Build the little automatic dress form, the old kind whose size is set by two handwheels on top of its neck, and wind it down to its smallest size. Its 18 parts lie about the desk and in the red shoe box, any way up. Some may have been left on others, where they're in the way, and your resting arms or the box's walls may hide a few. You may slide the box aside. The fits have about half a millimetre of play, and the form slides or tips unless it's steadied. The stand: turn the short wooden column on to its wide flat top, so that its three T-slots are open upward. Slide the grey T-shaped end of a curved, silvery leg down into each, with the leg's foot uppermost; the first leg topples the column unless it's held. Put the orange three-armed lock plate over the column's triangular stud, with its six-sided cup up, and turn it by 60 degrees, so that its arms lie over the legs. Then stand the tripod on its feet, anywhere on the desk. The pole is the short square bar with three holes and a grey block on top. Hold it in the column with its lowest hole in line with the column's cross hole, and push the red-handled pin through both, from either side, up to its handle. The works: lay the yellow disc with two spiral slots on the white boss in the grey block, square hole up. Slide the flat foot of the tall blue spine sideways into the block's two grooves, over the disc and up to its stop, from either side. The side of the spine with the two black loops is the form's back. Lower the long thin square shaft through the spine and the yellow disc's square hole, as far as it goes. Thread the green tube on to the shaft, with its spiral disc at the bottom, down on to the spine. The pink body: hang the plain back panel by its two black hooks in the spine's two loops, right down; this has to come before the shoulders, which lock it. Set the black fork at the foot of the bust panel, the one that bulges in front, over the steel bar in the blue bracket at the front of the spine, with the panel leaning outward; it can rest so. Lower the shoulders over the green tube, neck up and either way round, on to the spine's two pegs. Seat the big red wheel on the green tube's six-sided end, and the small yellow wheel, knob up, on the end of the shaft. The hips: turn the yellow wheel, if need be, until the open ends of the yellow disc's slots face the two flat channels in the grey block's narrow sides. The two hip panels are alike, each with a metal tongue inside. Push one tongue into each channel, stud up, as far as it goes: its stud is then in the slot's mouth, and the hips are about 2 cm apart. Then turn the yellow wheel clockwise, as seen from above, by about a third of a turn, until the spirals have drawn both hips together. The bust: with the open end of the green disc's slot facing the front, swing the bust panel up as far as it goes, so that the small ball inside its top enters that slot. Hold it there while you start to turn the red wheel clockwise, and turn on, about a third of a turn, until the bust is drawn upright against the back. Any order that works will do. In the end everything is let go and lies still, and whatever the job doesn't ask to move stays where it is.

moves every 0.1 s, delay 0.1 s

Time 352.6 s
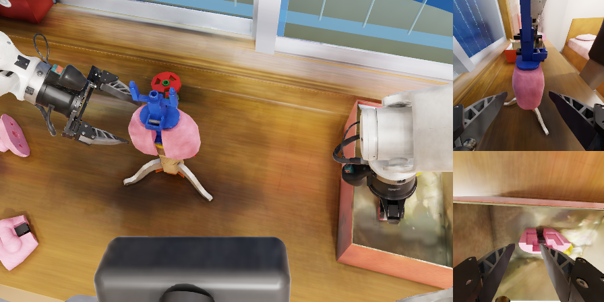C560 R579690327526596496515500599049e587565291 L454669361585550482478503402082e396594304

R501506499
R501506499
R501505499
R501505500500500499500
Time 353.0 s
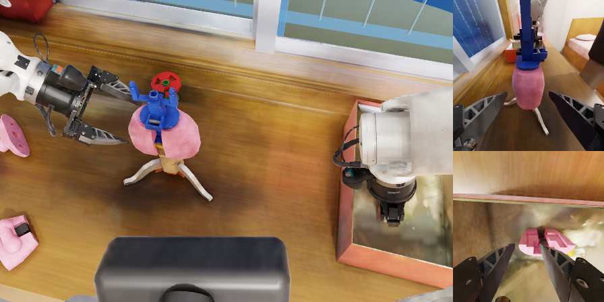C560 R579693326527596496515500599049e587566293 L454669361585550482478503402082e396594304

R501505500
R500504500
R500503501
R500503501
